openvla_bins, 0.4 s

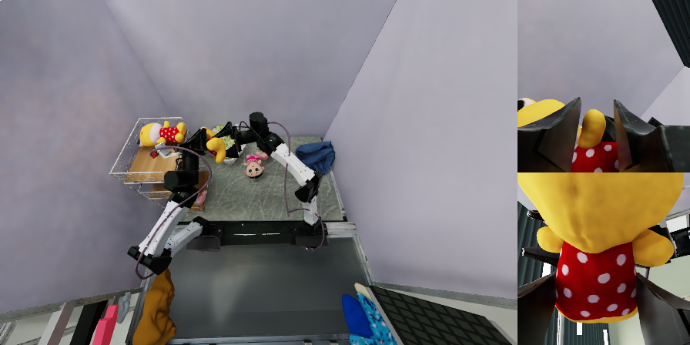R -163 -106 619, -97 21 -10, 12 80 58, 76. L -222 -153 585, 1 -100 -6, 64 6 -76, 36. Camera 971, 1 -52 -86

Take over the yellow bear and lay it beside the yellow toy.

128 128 128 128 128 128 104 128 128 128 128 128 128 106
